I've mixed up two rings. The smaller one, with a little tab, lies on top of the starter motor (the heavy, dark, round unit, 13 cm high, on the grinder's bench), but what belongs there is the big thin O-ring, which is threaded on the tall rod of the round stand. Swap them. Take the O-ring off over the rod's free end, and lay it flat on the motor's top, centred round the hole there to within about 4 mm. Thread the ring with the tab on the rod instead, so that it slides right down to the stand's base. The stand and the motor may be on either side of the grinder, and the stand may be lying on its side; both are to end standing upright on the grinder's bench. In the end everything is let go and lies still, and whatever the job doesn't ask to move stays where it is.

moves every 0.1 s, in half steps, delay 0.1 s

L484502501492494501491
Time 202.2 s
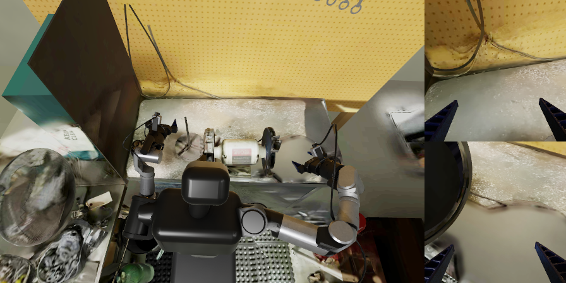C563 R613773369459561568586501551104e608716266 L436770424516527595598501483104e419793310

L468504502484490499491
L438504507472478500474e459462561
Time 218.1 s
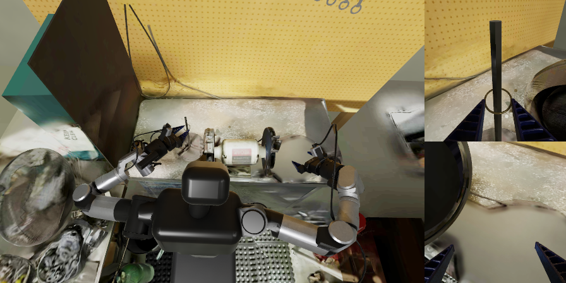C563 R613773369459561568586501551104e608716266 L467752399566511574574499433035e369751306

L500388498519504485500e500498506
L500390500519502485500
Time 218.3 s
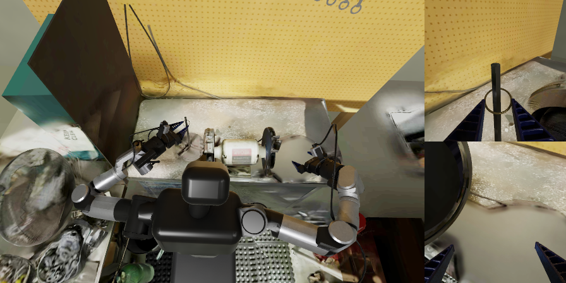C563 R613773369459561568586501551104e608716266 L467741398568503574574499432035e369750306

L500396502517502485500
L492404501515500487500
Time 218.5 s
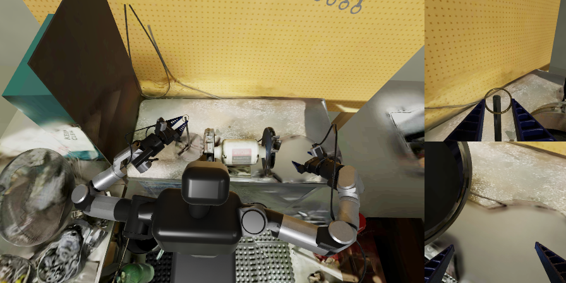C563 R613773369459561568586501551104e608716266 L467730398568495573573500432035e369750307

L482412503513498489500
L451446512506490494500
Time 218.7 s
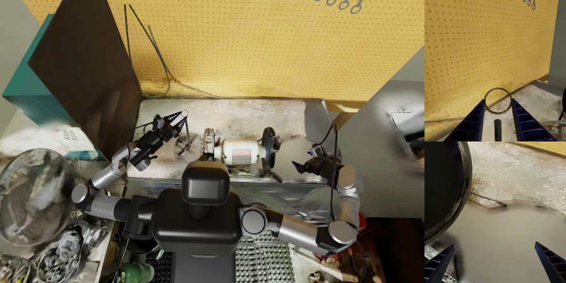C563 R613773369459561568586501551104e608716266 L466721398568488572573499432035e369749308

L421474518500482496500
L410518533494472496500
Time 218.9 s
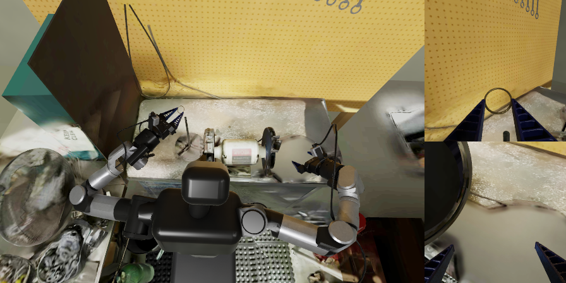C563 R613773369459561568586501551104e608716266 L461716399565485575576499435035e368748306

L413542545494466496500
L424568556494462494500
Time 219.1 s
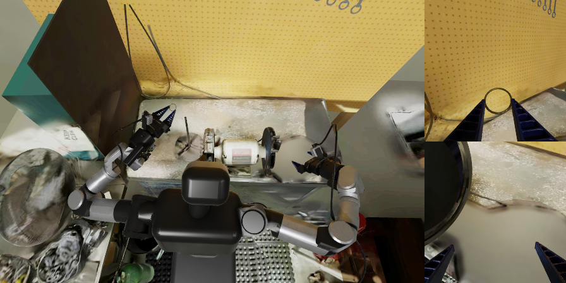C563 R613773369459561568586501551104e608716266 L449720405553486584584496446035e369753302

L434578561496460494500
L443588563496460494500
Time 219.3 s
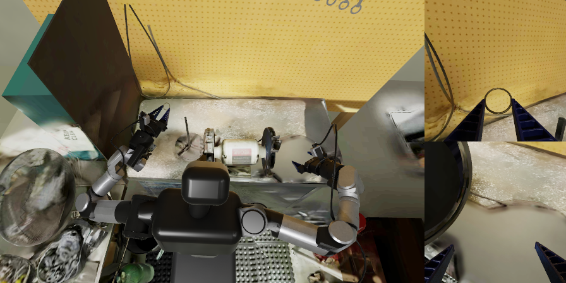C563 R613773369459561568586501551104e608716266 L443725409543486589590495456035e373761302

L443588563496458494500
L438592549491454493500e608604502
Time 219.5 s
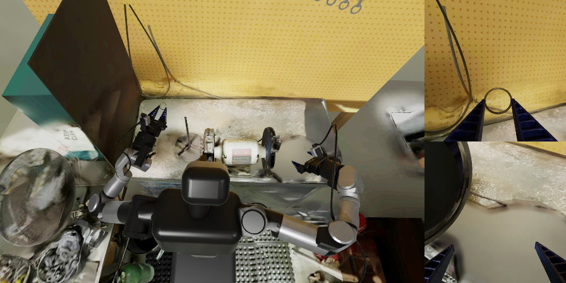C563 R613773369459561568586501551104e608716266 L437733416529486595595493470035e381773303

L435592537487452491500
L435588511483452491500
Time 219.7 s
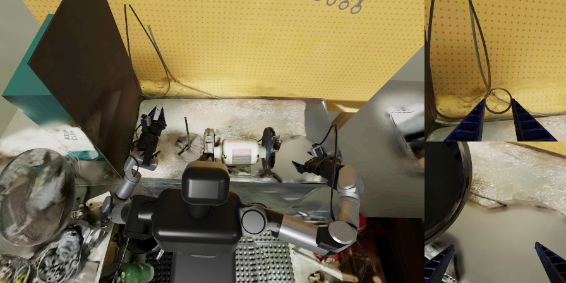C563 R613773369459561568586501551104e608716266 L430742420511489599599490488035e392783303

L437582491481454493500
L439574467479454494500
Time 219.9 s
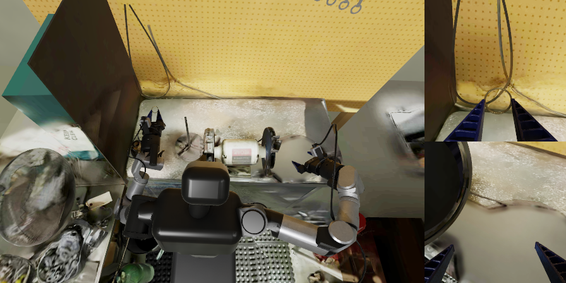C563 R613773369459561568586501551104e608716266 L423751421493494600599488506035e402789302

L440570450475454494500
L445562432473456494500
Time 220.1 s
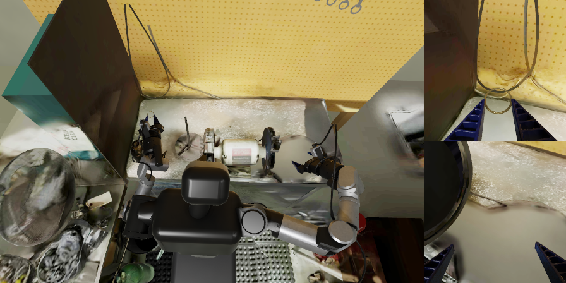C563 R613773369459561568586501551104e608716266 L416759417476503597596487524035e410793301

L446556422473458494500
L448552420473460492500e511502507
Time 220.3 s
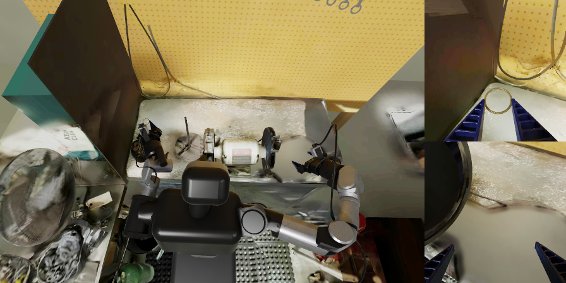C563 R613773369459561568586501551104e608716266 L409765410461512591591488540035e416795300

L450550420473460492500e495496516
L459534433480466498500
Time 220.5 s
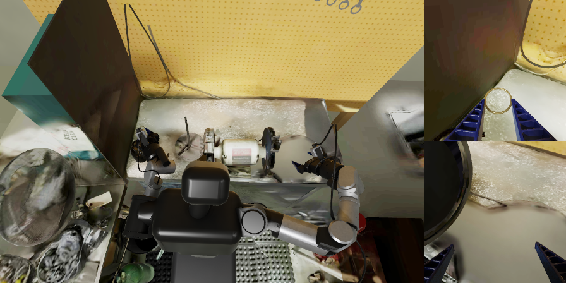C563 R613773369459561568586501551104e608716266 L403771401448523582583490555035e418795300

L470530446484474495500
L479522465488482497500
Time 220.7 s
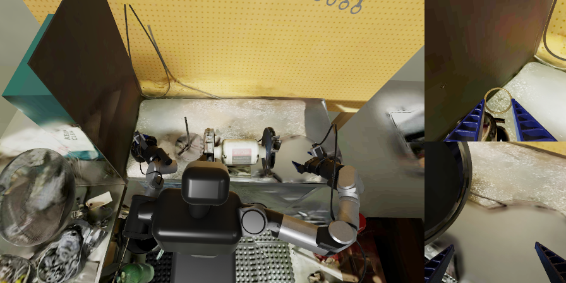C563 R613773369459561568586501551104e608716266 L399774395439529574576494565035e419795302

L484512479492488499500
L493508490496496498500
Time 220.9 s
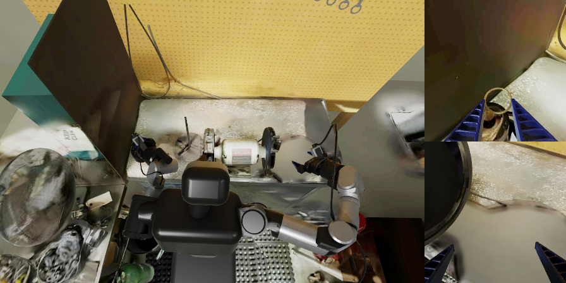C563 R613773369459561568586501551104e608716266 L397776391436532569572495569035e420795302

L498504496
hold
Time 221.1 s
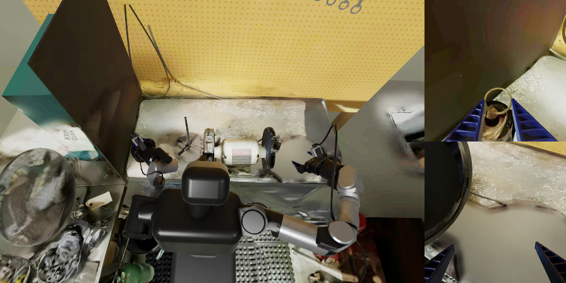C563 R613773369459561568586501551104e608716266 L397776391435533568571496570035e421795303

hold
hold
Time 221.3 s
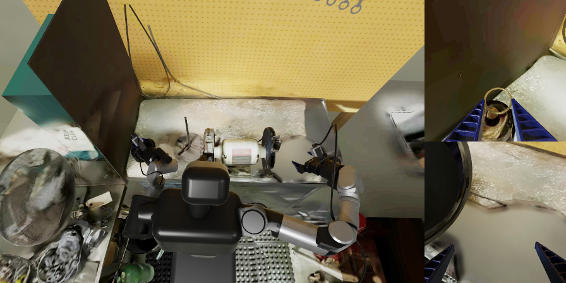C563 R613773369459561568586501551104e608716266 L397777391435533568571496570035e421795302

L500510494494500496500
L497520490489500491500
L495524490491500489500
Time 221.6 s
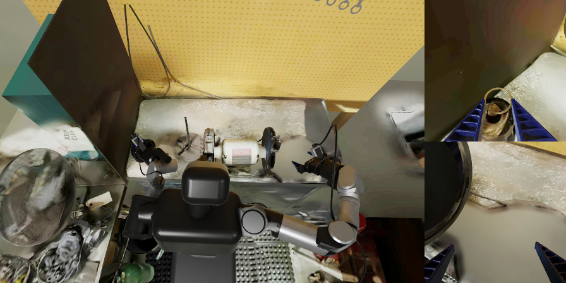C563 R613773369459561568586501551104e608716266 L397778390436536567572497570035e421795302

L495524490493500490500
L497520492496500494500
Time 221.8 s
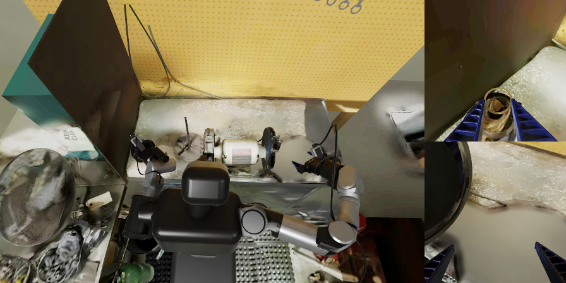C563 R613773369459561568586501551104e608716266 L396781389438541567572496570035e421795302

L500514496
L500508500
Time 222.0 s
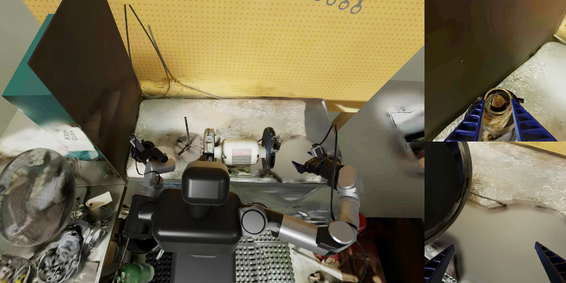C563 R613773369459561568586501551104e608716266 L396782388438543566571495570035e421795302

hold
L500502500498500500514
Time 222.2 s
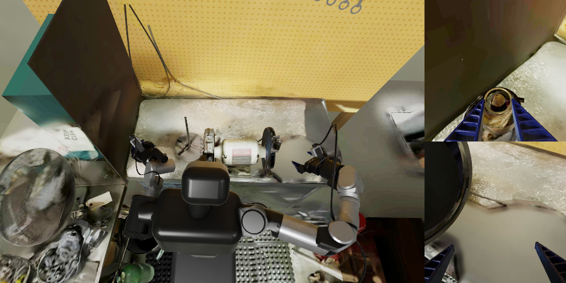C563 R613773369459561568586501551104e608716266 L396783388438543566571495570035e421796301

L500502500498500500512
L500502500500498500508
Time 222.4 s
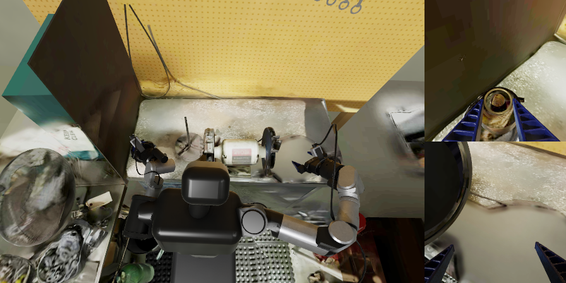C563 R613773369459561568586501551104e608716266 L396783388438543566572496570046e421796301

hold
hold
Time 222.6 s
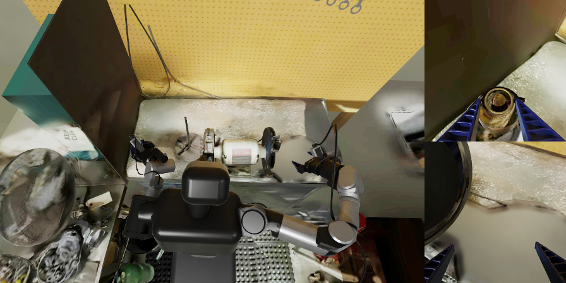C563 R613773369459561568586501551104e608716266 L396783388438543566571495570046e421796301

hold
L500488502500500502505
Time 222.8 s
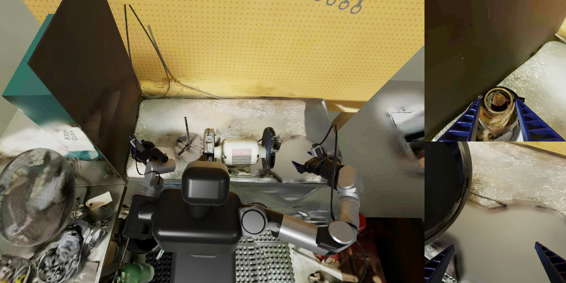C563 R613773369459561568586501551104e608716266 L396783388438543566571495570046e422796301

L500476502502500504505
L498470504507496508508
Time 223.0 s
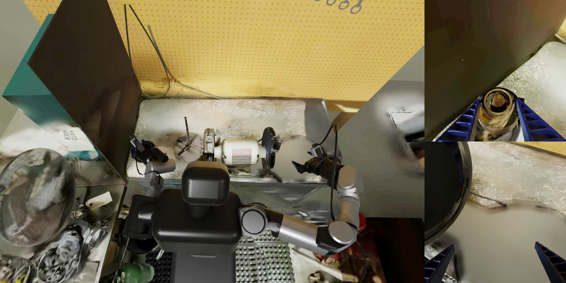C563 R613773369459561568586501551104e608716266 L396782389438542566571496570049e422795302

L494470504509494509506
L498484504504496506500
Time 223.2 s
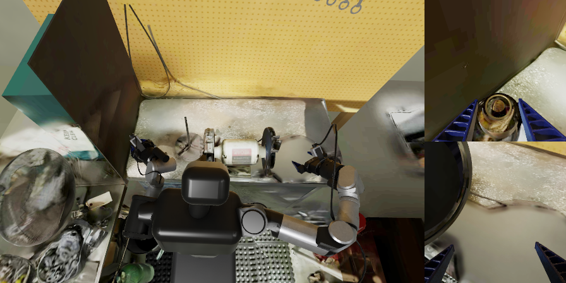C563 R613773369459561568586501551104e608716266 L396779389435539566570496572054e422795303

L498494502
hold
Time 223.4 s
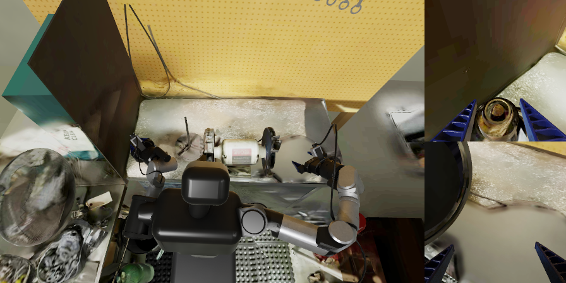C563 R613773369459561568586501551104e608716266 L395777389434537565569496572056e422795304

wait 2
L507500514498510500500
L516498525496520498500
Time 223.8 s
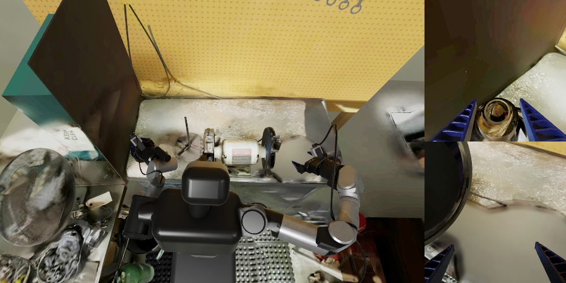C563 R613773369459561568586501551104e608716266 L396778390436538567571497570056e421795304

L530492548492538497493
L543488569490552497493
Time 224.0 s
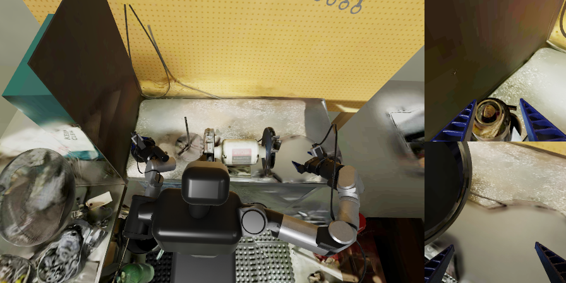C563 R613773369459561568586501551104e608716266 L399778393442540571577498564055e420794305

L544486573490554497490
L546490571490556497494
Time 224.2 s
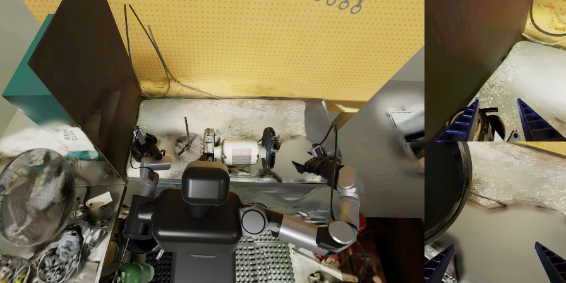C563 R613773369459561568586501551104e608716266 L404778401459544580589499547049e416793308

L555500558492558497492e445476518
L561510543494556496495e446480502
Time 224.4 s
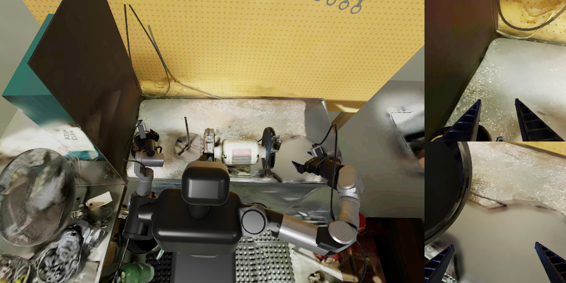C563 R613773369459561568586501551104e608716266 L411777408478548585597499526043e412790311

L574528518500556498494
L584542500504558498500
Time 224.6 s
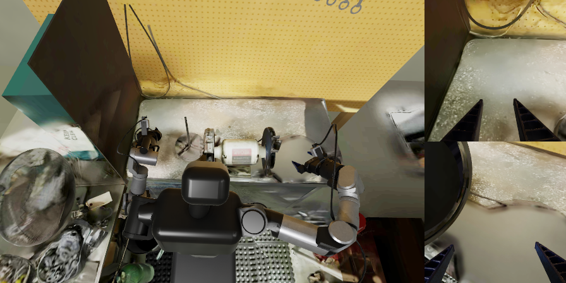C563 R613773369459561568586501551104e608716266 L419778412497549587600498505039e407789310

L592558475506552498500
L591562463510546497500
